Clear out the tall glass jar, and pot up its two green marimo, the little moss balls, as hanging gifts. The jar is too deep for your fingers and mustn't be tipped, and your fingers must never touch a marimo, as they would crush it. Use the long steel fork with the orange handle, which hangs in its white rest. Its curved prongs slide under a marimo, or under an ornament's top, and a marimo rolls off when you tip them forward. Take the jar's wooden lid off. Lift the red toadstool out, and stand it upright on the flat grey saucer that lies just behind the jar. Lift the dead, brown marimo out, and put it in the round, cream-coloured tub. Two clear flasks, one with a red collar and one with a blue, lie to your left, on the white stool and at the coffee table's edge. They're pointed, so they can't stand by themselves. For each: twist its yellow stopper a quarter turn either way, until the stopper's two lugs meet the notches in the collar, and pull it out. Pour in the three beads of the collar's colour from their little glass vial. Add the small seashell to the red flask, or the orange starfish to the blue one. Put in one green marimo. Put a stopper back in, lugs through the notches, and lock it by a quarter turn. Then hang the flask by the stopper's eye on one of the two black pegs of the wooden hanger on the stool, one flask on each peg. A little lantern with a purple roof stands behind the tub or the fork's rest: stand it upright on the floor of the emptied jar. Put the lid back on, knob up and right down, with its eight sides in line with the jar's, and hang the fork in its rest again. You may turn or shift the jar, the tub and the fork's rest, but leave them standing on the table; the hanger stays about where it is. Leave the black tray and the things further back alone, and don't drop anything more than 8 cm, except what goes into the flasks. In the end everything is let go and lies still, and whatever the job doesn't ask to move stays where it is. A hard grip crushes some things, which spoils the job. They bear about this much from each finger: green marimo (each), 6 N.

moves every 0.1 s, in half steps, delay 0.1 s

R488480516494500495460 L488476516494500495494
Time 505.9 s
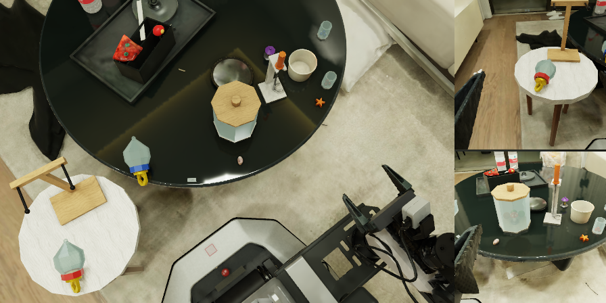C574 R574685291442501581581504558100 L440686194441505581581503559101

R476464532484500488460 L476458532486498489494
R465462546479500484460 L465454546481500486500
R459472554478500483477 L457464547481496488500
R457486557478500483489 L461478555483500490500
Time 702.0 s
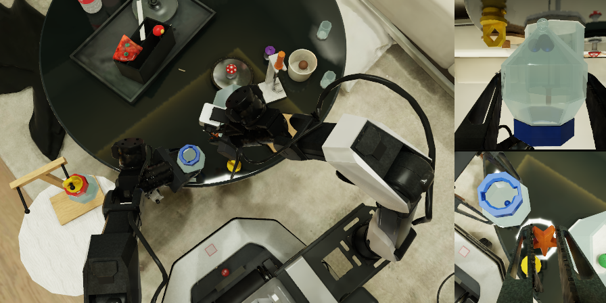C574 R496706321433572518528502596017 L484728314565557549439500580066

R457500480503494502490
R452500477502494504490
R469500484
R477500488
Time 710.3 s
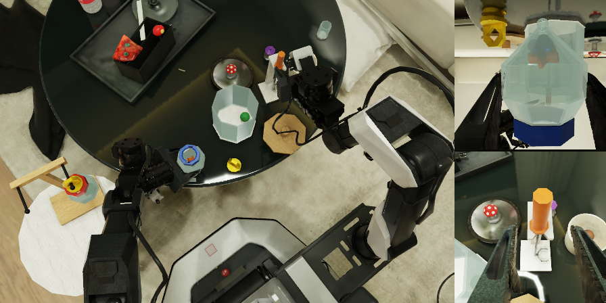C574 R540701367468541585594501535040 L484728314565557549439500580066

R487528538
R493516522
R496508515
R498504506500500500470
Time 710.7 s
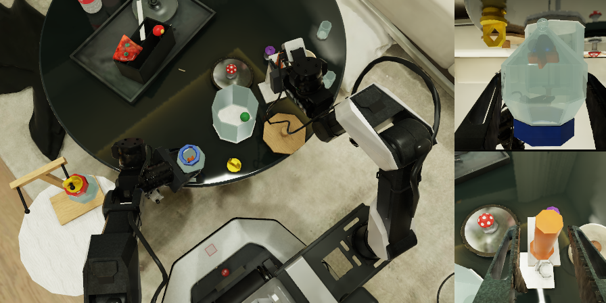C574 R538706373469541585594500534038 L484728314565557549439500580066

R499502504500500500470
R499500502500500500482
R500500500500500500492
R500498500500500500492
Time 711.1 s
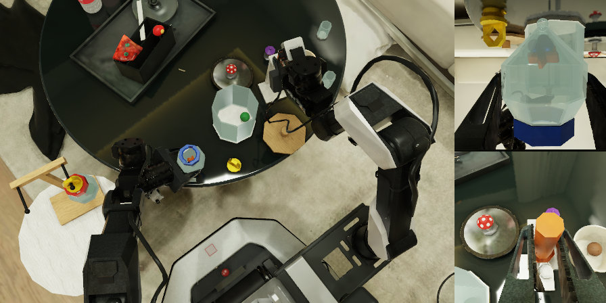C574 R537706374469541586594500534016 L484728314565557549439500580066

R500498500500500500492
R504494491
R508492479
R510480460
R510470450
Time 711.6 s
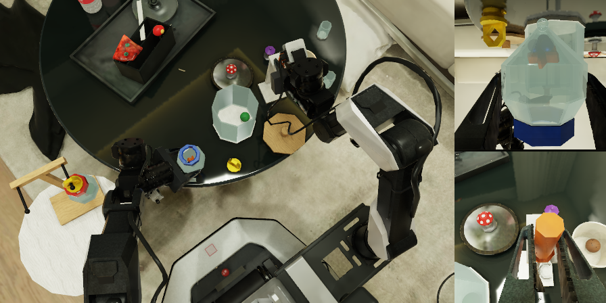C574 R539706372469542585594500534016 L484728314565557549439500580066

R493430452
R479400462
R460374467505496504490
R451368468508496506490
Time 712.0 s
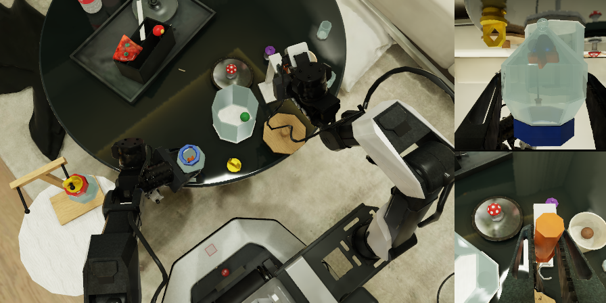C574 R537695364470545584594499534016 L484728314565557549439500580066

R450388467506496505490
R449406469505496504490
R449428469
R447438470
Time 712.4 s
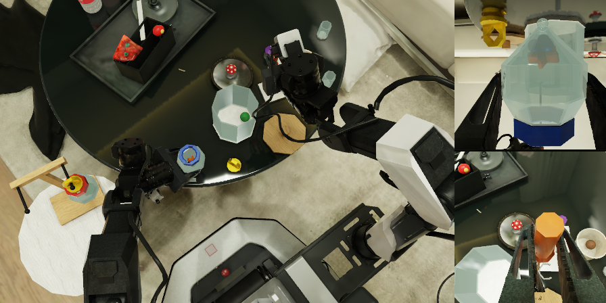C574 R529676358468542585594499535016 L484728314565557549439500580066

R443450469
R441456468500496503490
R435474466
R433492467
